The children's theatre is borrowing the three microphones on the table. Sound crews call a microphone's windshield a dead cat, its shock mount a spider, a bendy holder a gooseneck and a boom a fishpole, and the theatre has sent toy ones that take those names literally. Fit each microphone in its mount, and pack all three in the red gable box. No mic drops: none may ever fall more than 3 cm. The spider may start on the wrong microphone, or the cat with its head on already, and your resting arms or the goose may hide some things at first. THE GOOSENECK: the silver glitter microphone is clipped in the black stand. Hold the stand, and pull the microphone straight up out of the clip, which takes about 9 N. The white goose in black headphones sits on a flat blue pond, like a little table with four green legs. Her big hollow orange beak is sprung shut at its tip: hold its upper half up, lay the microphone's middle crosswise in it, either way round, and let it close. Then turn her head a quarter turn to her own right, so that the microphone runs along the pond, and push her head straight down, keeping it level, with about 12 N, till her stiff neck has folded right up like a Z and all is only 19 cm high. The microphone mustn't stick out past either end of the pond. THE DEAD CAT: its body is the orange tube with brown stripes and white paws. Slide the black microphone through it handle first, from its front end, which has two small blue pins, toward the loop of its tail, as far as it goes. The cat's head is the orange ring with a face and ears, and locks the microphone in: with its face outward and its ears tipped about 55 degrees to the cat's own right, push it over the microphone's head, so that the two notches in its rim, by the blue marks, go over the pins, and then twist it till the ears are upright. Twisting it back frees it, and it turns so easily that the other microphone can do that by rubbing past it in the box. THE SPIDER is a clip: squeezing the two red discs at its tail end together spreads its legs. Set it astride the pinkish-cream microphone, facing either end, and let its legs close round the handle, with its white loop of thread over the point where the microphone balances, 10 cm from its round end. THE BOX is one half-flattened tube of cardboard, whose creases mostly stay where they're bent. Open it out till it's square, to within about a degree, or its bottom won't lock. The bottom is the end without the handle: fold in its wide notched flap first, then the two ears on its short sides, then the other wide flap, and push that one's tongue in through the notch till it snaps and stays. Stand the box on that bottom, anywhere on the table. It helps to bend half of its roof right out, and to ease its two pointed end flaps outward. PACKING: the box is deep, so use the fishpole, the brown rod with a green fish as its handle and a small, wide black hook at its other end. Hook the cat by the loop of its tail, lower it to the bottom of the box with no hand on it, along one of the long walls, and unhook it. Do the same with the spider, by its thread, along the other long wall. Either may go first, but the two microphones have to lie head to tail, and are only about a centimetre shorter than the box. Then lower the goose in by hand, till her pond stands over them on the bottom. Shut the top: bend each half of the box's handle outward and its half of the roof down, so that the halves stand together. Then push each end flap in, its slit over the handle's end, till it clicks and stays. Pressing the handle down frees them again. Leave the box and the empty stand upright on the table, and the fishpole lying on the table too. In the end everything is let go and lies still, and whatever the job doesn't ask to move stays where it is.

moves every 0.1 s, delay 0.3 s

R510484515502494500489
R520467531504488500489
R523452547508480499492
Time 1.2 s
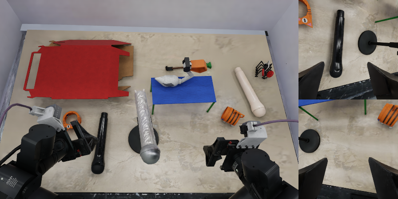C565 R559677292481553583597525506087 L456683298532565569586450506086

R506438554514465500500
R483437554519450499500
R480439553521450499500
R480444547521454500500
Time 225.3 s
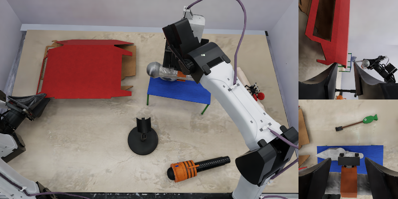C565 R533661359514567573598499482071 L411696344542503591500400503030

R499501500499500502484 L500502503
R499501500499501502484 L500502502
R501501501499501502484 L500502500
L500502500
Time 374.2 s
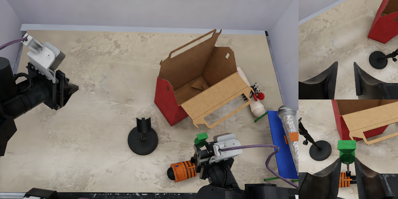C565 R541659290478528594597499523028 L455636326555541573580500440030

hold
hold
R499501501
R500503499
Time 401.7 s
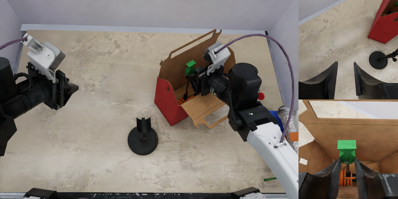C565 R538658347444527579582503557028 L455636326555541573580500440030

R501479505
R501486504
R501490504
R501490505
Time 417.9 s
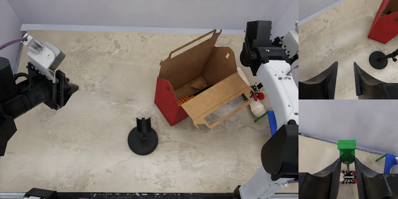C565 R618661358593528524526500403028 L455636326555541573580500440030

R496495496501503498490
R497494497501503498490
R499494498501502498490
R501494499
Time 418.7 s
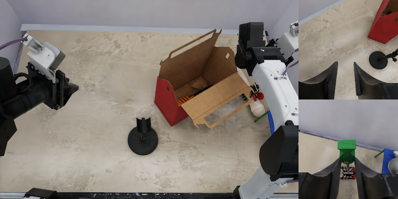C565 R615661356593529524525499403028 L455636326555541573580500440030

R502495500
R502495500
R501496501
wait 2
R500502501
R500503501
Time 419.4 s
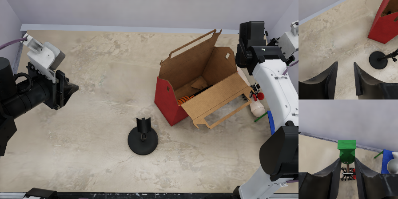C565 R615660356593527523524500403028 L455636326555541573580500440030

R500503501
R500502501
R500503501
R500503501
R500503501
R500503501
R500503501
R500503501
R500503501
R500502501
R500502501
R500502501
R500499501
R499496501
R499493501
R499492500
R499491500
R499491500
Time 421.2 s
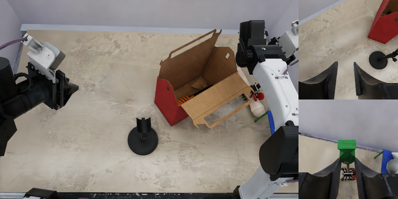C565 R615659356594527523524500403028 L455636326555541573580500440030

R499488500
R499486500
R500484499
R500484499
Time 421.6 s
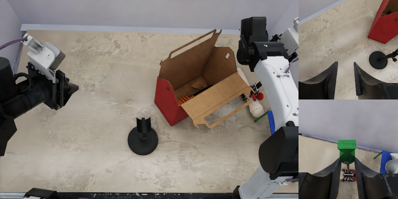C565 R615656356594527523524500403028 L455636326555541573580500440030

R501490498
R501495498
hold
hold
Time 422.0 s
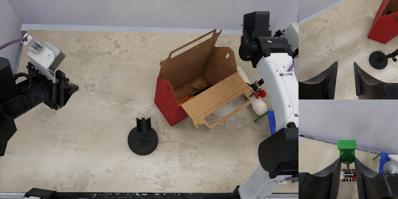C565 R615651356593527523524500403028 L455636326555541573580500440030

hold
hold
hold
R502492506499500499490
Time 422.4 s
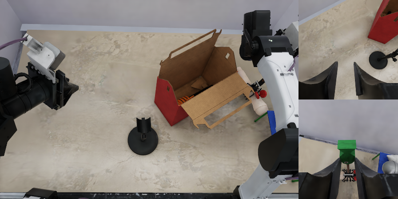C565 R615651356593527523524500403028 L455636326555541573580500440030

R502486511498500498490
R499474514499498496490
R496469510498497494490
R495457500499497492490
R493445494502497491490
R493441492504498490490
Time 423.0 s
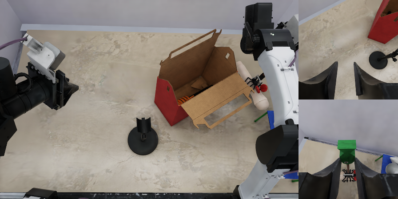C565 R615647360593526524525501403028 L455636326555541573580500440030

R494441490505498490490
R494439486505497491490
R494434482506496492490
R492436480506493493490
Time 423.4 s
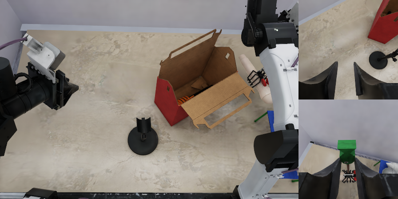C565 R612635361594520528528500404028 L455636326555541573580500440030

R491441480505489495490
R490444478505487495490
R489448478503486495490
R487447480504483496490
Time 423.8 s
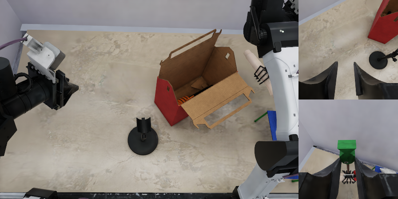C565 R610622358593513533533499406028 L455636326555541573580500440030

R484444481506481497490
R481449480503479498490
R479453477501477498490
R474455476500474498490
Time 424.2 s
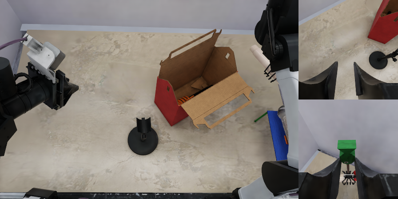C565 R608606350590507542542500409028 L455636326555541573580500440030

R471459475499471499490
R468466479499469499490
R465473485499467500490
R463489493497467499490
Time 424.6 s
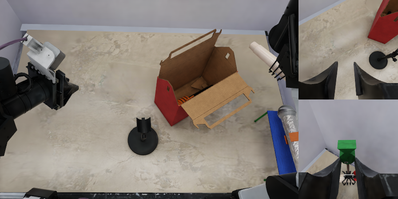C565 R603593343582505557557501418028 L455636326555541573580500440030

R460499500495466499490
R458503504496466499490
R456504506497466500490
R457503508498466500490
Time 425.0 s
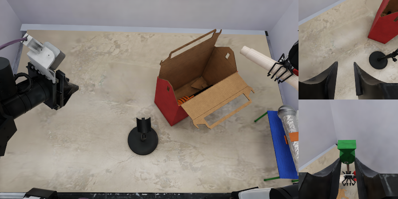C565 R596585337566506575575500434028 L455636326555541573580500440030

R459499508499467500490
R460496508501467501490
R462493509503467501490
R461489510505467501490
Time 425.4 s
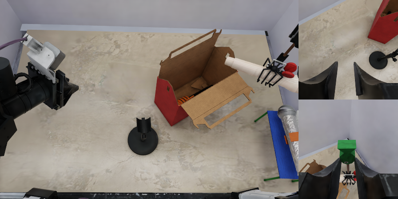C565 R587587337545511589589498455028 L455636326555541573580500440030

R460486510507467501490
R457488514507466501490
R456490518506465501490
R457484516508465501490
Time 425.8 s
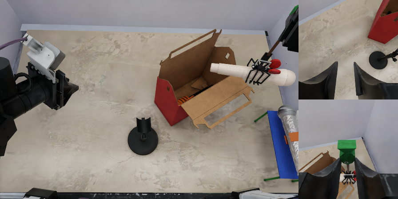C565 R579588339521514597598499479028 L455636326555541573580500440030

R456478514510465501490
R455476514511465501490
R455473511512465502490
R456473510513465502490
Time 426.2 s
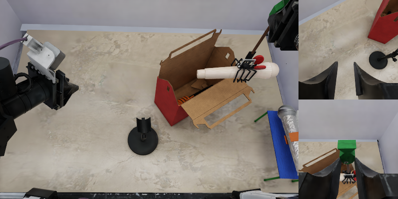C565 R570591342496517599600502504028 L455636326555541573580500440030

R458475509513466501490
R466476506512472501490
R472481505511478500490
R478483503511483500490
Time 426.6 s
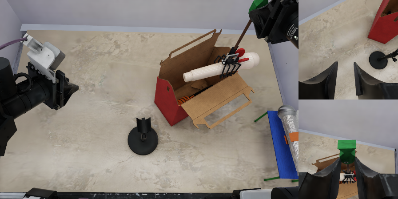C565 R560591346470516594595505529028 L455636326555541573580500440030

R482485502510486500490
R483487504510487501490
R484491505508488501490
R485493506507489500490
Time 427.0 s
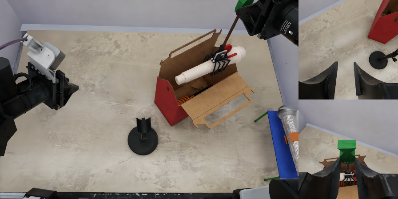C565 R554591348456515588590506544028 L455636326555541573580500440030

R487490504508490500490
R488490504508492501490
R488492505508494501490
R488492504508494502490
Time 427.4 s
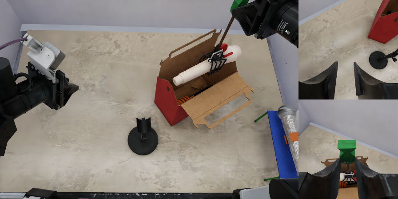C565 R553593349452515586588507548028 L455636326555541573580500440030

R488488501509494502490
R490481497510495502490
R491476494511495502490
R491474493512495502490
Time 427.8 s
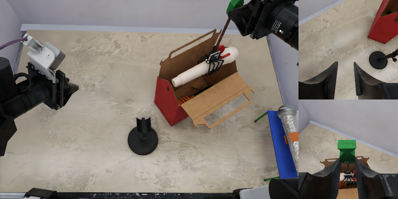C565 R552597352451517586587508548028 L455636326555541573580500440030

R491475493511495502490
R492476493511495502490
R492477494510494502490
R492478494510494502490
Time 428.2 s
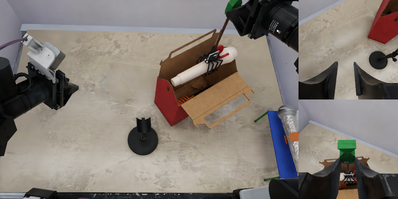C565 R552597352451517586587507548028 L455636326555541573580500440030

R491478494510494502490
R492478494510494502490
R492479494510494502490
R492479494509494502490
R492479494509494502490
R492479493509494502490
R492479493509494502490
R492479493509494502490
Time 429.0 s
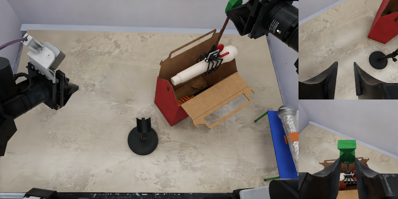C565 R551596352451516586587507548028 L455636326555541573580500440030

R492479493509494502490
R492478493509494502490
R492479494509495501490
R493482495508496501490
R495486497506497501490
R495488498506497501490
R495489498505497501490
R495489498505497501490
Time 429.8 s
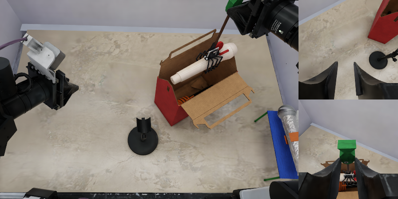C565 R551594351450513585586506550028 L455636326555541573580500440030

R495490498505497501490
R495490498505497501490
R495490498505497501490
R495490498505497501490
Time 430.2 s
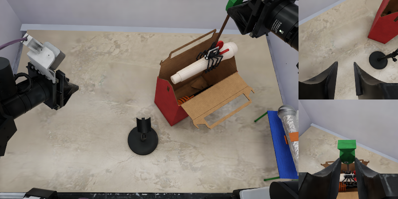C565 R551594351450513586586505550028 L455636326555541573580500440030

R495491498504497501490
R495492498504497501490
R496494498503497500490
R496494499503497500490
R496494499503498500490
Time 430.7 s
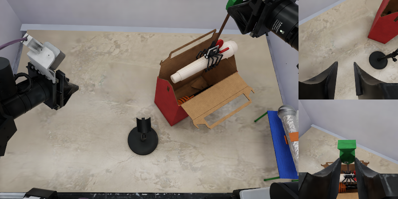C565 R551593351449511585586505551028 L455636326555541573580500440030

R497494499503498500490
R497494499503498500490
R497494499503498500490
R497494499503498500490
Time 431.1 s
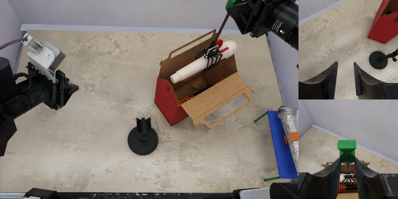C565 R550593351448511585586505551028 L455636326555541573580500440030

R497494499503498500490
R497494499503498500490
R497495499503498500490
R498496499
R499497499
R499499500
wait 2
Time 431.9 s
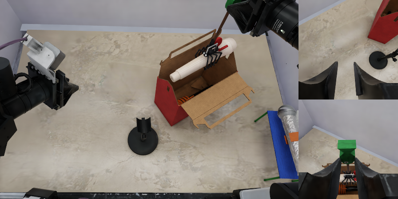C565 R550591351447509585585504553028 L455636326555541573580500440030

hold
R498504505
R496507510
R495509513
R495509514
R496509515
R497510517
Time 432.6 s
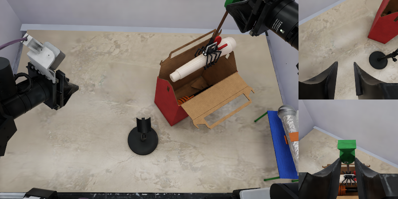C565 R549591351446508584584504553028 L455636326555541573580500440030

R498513519497502500490
R498516521496502500490
R500515518496502500490
R500512514497502500490
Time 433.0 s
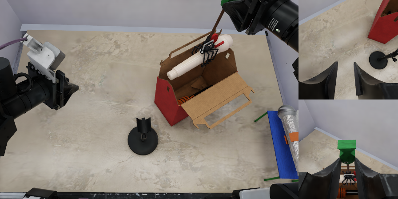C565 R547591352445506583583503555028 L455636326555541573580500440030

R501508510498502500490
R502507509
R502511507
R502515504499502500490
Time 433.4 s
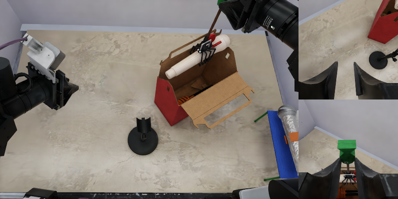C565 R546593355445507583583504555028 L455636326555541573580500440030

R502521504
R502519501
R502512500502502500490
R502509500504502500490
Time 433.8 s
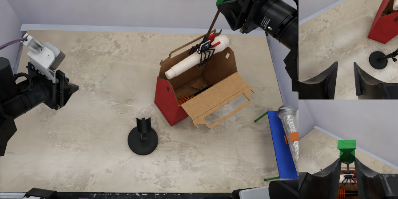C565 R546597356445509583583504555028 L455636326555541573580500440030

R502510501503502499490
R502513502503502499490
R502517503502502499490
R502522503502503499490
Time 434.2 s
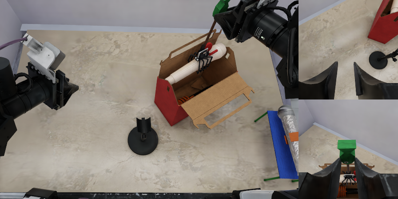C565 R546603355445510583583505555028 L455636326555541573580500440030

R502529503502503499490
R502533504502502499490
R502536504503502498490
R502536505503502498490
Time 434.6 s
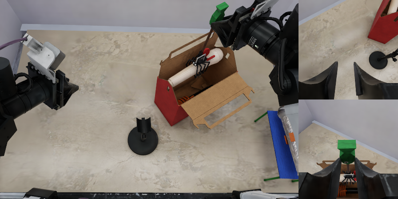C565 R546610355445511583583505555028 L455636326555541573580500440030

R502536505504502498490
R502534505504502499490
R502533505504502499490
R502533505504502499490
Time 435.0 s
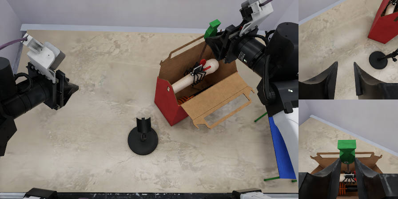C565 R546625355445513583584506555028 L455636326555541573580500440030

R501528506504502499490
R500525505504502499490
R498523505
R497525505501501500490
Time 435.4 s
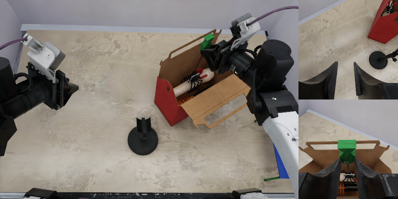C565 R546638355446513583584505554028 L455636326555541573580500440030

R499523506
R501520508
R501518508
R501519508
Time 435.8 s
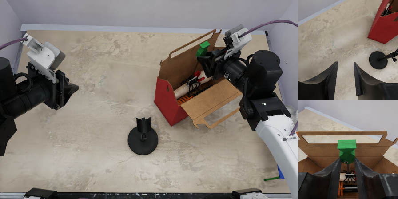C565 R545646355445512583584503555028 L455636326555541573580500440030

R501519507
R502517506498502499490
R502517506497502499490
R502518506497502499490
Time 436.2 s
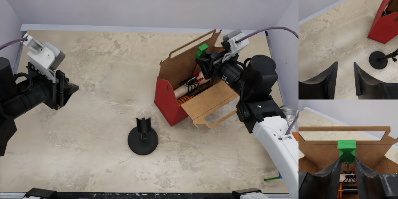C565 R545649356445510583583502555028 L455636326555541573580500440030

R502519505497502500490
R503520504497502500490
R503519504497502501490
R503516504497502500490
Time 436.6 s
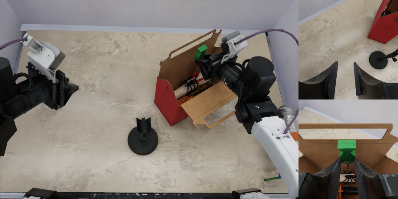C565 R545651356445510583583502555028 L455636326555541573580500440030

R503516504496502500490
R503516503495502500490
R503516503495502500490
R503516503495502500490
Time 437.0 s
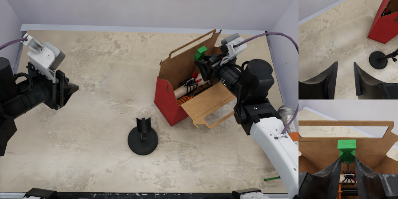C565 R545652356445509583583501555028 L455636326555541573580500440030

R503516503495502500490
R503516504495502500490
R503516503495502500490
R503515503495502500490
R503511501496502500490
R503509501497502500490
R503509501497502500490
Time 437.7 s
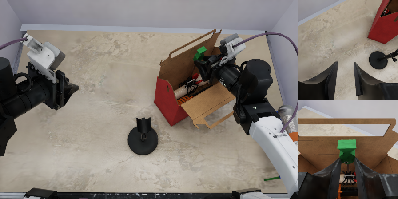C565 R545653357445509583583502555028 L455636326555541573580500440030

R503509501497502500490
R503509501497502500490
R503508501497502500490
R502508501497501500490
